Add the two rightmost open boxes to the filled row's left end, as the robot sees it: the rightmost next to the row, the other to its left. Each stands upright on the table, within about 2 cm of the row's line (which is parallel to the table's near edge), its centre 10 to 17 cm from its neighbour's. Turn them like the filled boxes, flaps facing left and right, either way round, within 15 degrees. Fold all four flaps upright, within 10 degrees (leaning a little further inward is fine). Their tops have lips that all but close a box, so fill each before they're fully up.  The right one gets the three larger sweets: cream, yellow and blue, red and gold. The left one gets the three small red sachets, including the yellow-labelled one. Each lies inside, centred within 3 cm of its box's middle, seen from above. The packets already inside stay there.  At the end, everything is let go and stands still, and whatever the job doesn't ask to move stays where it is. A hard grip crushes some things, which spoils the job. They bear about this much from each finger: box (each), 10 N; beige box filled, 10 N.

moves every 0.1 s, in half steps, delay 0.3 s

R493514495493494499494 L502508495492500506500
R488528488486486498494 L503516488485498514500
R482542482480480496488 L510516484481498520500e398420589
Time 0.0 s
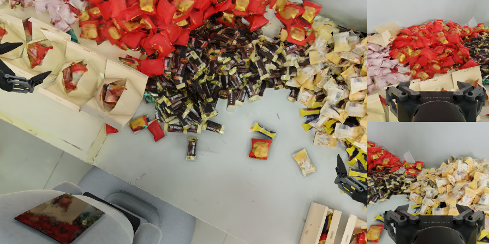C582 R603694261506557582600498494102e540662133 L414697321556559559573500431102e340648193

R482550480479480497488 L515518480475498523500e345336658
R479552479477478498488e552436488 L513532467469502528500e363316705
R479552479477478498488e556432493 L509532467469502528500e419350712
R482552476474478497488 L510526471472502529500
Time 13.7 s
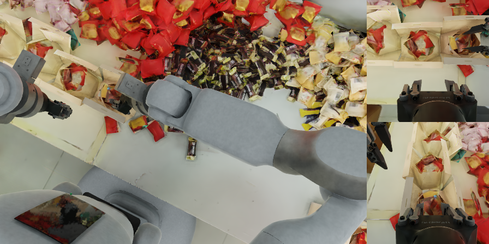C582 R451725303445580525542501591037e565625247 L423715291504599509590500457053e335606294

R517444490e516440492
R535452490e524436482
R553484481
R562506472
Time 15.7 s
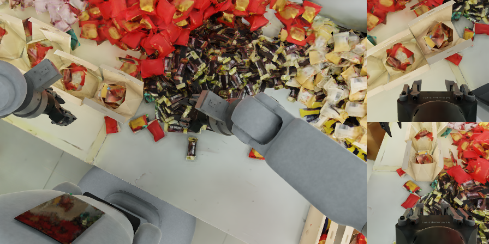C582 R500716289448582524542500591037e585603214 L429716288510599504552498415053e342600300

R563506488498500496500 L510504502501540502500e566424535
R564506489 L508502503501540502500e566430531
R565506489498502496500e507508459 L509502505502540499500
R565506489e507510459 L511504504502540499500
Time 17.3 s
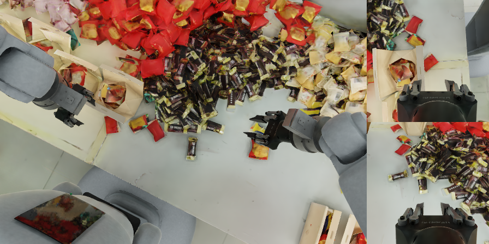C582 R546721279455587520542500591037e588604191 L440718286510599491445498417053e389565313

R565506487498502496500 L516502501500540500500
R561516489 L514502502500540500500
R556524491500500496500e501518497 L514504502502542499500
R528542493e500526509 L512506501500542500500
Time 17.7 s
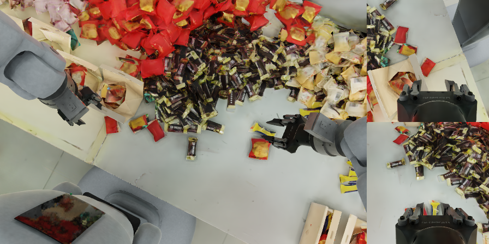C582 R559722277457588520542500591037e588605190 L443718286507599488420499439053e402561312

R500550504 L511506499500542500500e529504500
R491534504 L512506501502540499500e520508504
R495512503 L510506497500540500500
L510508497500540500500
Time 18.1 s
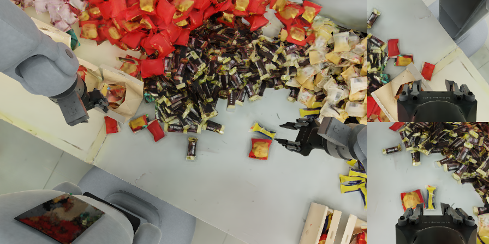C582 R564730276458589519542500591037e588607190 L445719286504599487406499466053e410560311

L509508500500540500500
L510520497500526500500e508530516
L513530498500510500500e498544528
L513530494
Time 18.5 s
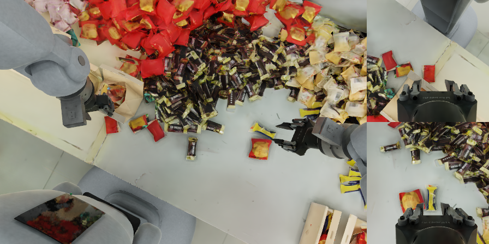C582 R563731276458589519542500591037e588608192 L447721285501599486400500492053e414563313

L509524500
L504520503
L501518502e490528516
L502516504e484528517
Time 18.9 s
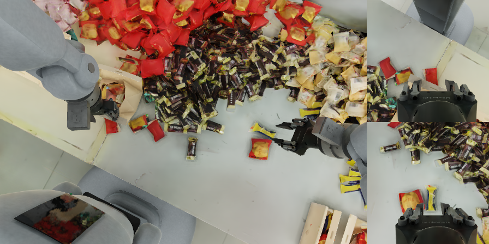C582 R563731277458589520542500591037e588608192 L449725283501599485400500494053e415568315

L501514502
L501512502
L501512502
L501512502
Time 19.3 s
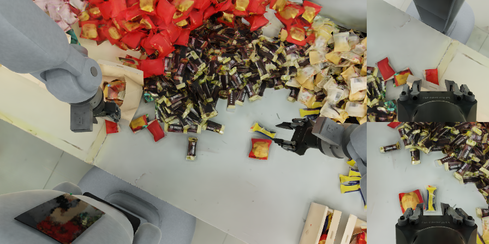C582 R563731277458589520542500591037e588608192 L449729283501599486400500494053e414572318

L502508504e495514507
L500504504e491510504
L500502504
L500500504
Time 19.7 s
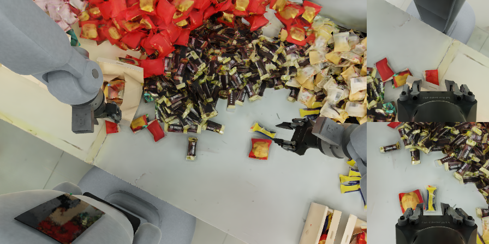C582 R563731277458589520542500591037e588608192 L449731283501599486400500494053e414574319

L500500504
L500500504
hold
hold
hold
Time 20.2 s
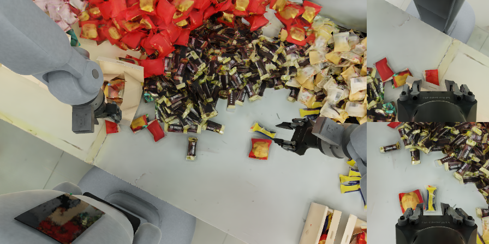C582 R563731277458589520542500591037e588608192 L449731283501599486400500494053e415575319

hold
L497500499504512500500
L494500496508522498500
L489500490513532498500
L485502487513536500500e521504499
L487502486511536499500e514510502
L490504485510532497500
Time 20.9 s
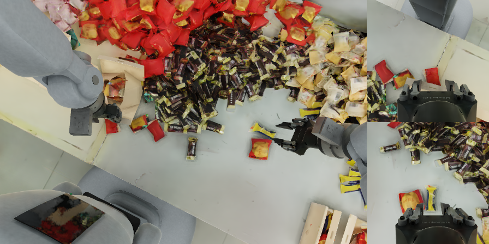C582 R563731277458589520542500591037e588608192 L449731284500600492400501508053e417574318

L488518488507522501500
L487532486501512502500e503544516
L494520505500506500500e476534518
L501504520500502500500
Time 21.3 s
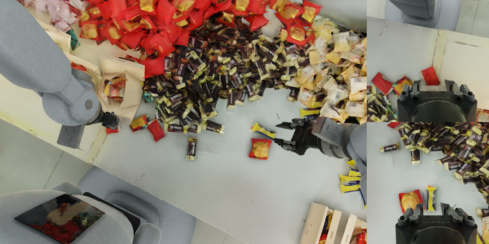C582 R563731277458589520542500591037e588608192 L447732282500600500405500530053e421576318

L505488524500504500500
L503480530500506500500
L500476527500506500500e462480498
L500476529502506499500e460482499
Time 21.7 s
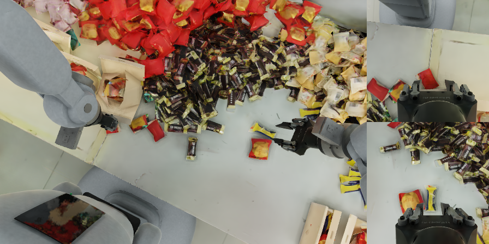C582 R563731277458589520542500591037e588608192 L447734285500600500406500534053e418578320

L504478522500506500500
L504478522500508500500
L503480525
L501480526500504500500
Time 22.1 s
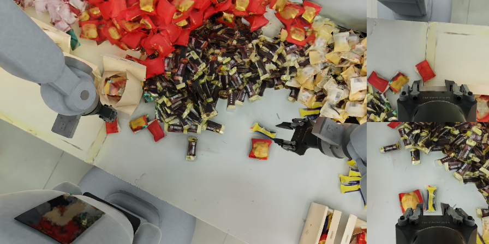C582 R563731277458589520542500591037e588608192 L447729290500600500408500538053e413574319

L501476520
L501472517502498499500
L498458505500492500500e461472488
L496444491498488501500e452466483
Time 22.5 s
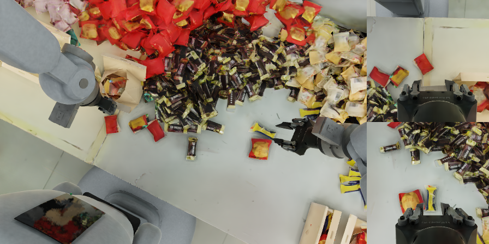C582 R563731277458589520542500591037e588608192 L447725294500600500409500542053e409569316

L502462490499492498500
L501486493
L497500495
L498500496
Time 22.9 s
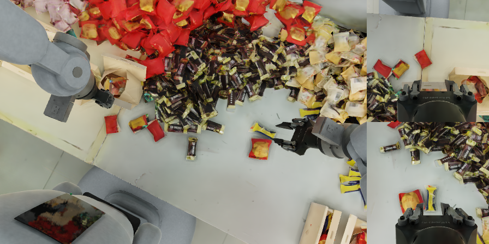C582 R563731277458589520542500591037e588609192 L447717295500600501407500536053e404564314

L498500496
L498500496
hold
hold
hold
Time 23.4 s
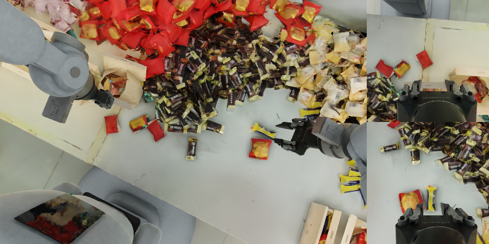C582 R563731277458589520542500591037e588609193 L447717295500600500407500536053e403564314

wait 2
R491512509 L501506488496490502500
R482526518 L503510479492480502500
R480530514 L508518470490472503500
R486528509 L509520467488464503500
R489526505 L509522467487464502500
R487526506 L509524472487466502500
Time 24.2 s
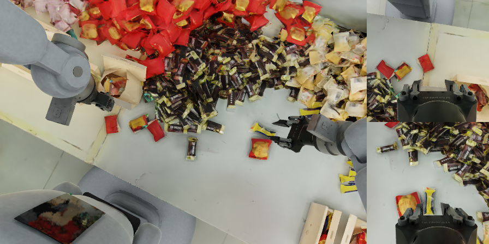C582 R560735279458589520542500591037e588610196 L447719290499600495402500520053e403567316

R492514502 L508530474489476501500
R496504500 L510536480494486501500e502548519
L507548486498492501500
L506556488
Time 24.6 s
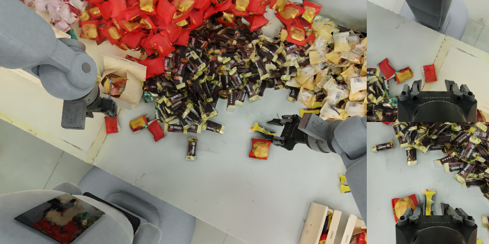C582 R559739280458589519542500591037e588612199 L449724284500599487400500499053e403576320

L504552494
L501546497
L502542499
L501538497
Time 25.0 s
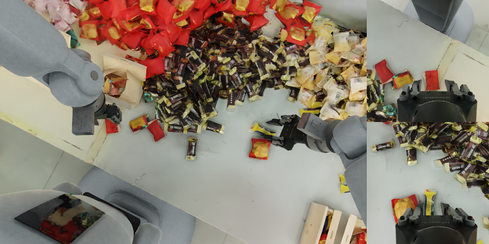C582 R559739280458589520542500591037e588612199 L449733282500599486400499496053e406584323

R500500500498500501494 L500522500500502500494
R502500499498500501494 L498508501500502500494
R503500501500500500488 L500502500499502498488
R500500500500498500488 L502502499499502498488
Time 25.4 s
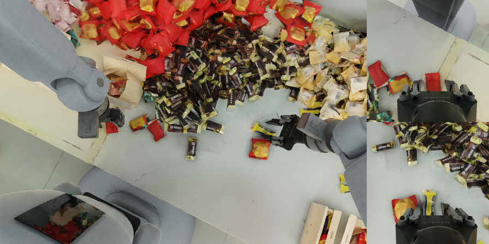C582 R558739280458589519542500591036e588612199 L449740281500599486400499496052e409589324

R500500500500498500488 L500502500500500500488
R500500500500500500488 L500500500500500500488
R500500500500500500489 L500500500500500500488
R500500500500500500490 L500500500500500500494
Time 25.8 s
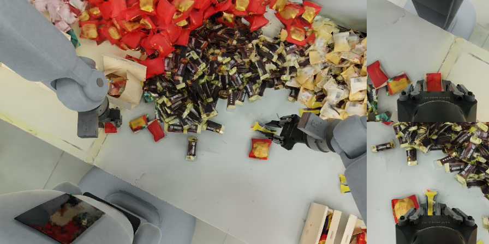C582 R558739280458589519542500591020e588612199 L449740281500599486400500497037e409590324

R500500500500500500492 L500500500500500500494
R500500500500500500493 L502500499500500500494
R500500500500500500495 L502500499500500500504
R500500500500500500495
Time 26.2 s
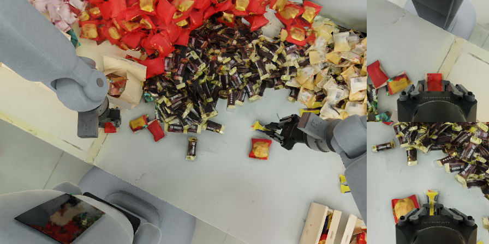C582 R559739280458589519542500591013e588612199 L449740281500599486400500497036e409590324

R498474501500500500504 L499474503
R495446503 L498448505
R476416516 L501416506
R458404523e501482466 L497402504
